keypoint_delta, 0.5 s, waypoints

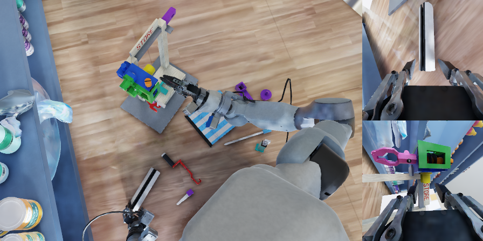R -56 1095 461, -87 -38 31, 31 -92 -24, 44. L -175 1400 56, -13 74 66, 74 51 -43, 59. Camera 1433, 0 96 27, 100 0 0

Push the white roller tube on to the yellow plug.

R500500500499504501501496499 L499508506495497502502501498
